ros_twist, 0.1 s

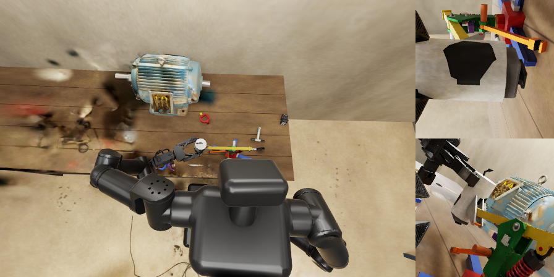R 152 -37 112, 60 80 -9, 38 -37 -85, 27. L 309 150 174, 49 -85 -20, 87 49 4, 65. Camera 50 92 1179, 29 2 -96, 8 -100 0

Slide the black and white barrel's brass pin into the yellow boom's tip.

right_twist: {linear: {x: 0.000, y: 0.000, z: 0.000}, angular: {x: 0.00, y: 0.00, z: 0.00}}
right_gripper: {position: 0.028}
left_twist: {linear: {x: -0.003, y: -0.037, z: 0.028}, angular: {x: 0.54, y: -0.02, z: 0.03}}
left_gripper: {position: 0.023}
